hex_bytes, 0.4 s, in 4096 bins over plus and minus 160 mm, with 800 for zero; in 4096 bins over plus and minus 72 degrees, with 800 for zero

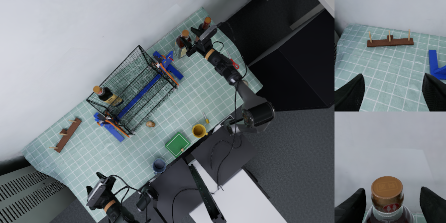R 93 837 384, -67 24 70, 73 1 69, 59. L -305 785 -262, -69 56 46, 58 5 81, 60. Camera 1085, 0 100 4, 100 0 0

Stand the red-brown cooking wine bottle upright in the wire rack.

7F680B8467F8803800CE0800800800800800800660
